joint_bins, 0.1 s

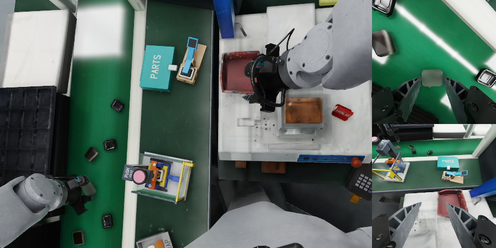R joints 34 -72 -89 -125 98 -25 -5, 308 -98 155, 24 52 -82, 91 -42 0, 49. L joints -3 -22 75 -86 -38 7 -18, 215 466 -24, 0 0 -100, -95 -31 0, 43. Camera 136 -40 829, 20 15 -97, -31 -93 -21

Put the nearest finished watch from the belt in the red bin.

134 134 121 116 119 115 117 154 116 132 132 121 132 134 123 0
